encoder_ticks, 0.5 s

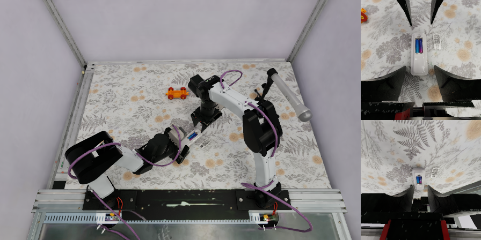R joints 33 118 97 -71 0 81, 297 -64 76, -2 -1 -100, -74 -67 2, 38. L joints -52 95 21 47 -2 -2, 234 16 19, 58 -68 -44, -76 -65 1, 80. Camera -179 -5 954, 50 3 -86, 0 -100 -3
2428,3387,3147,1246,2045,2972,38,1456,3130,2290,2588,2024,2028,80

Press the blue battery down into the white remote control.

2389,3349,3142,1213,2046,2933,85,1455,3108,2290,2561,2017,2027,85
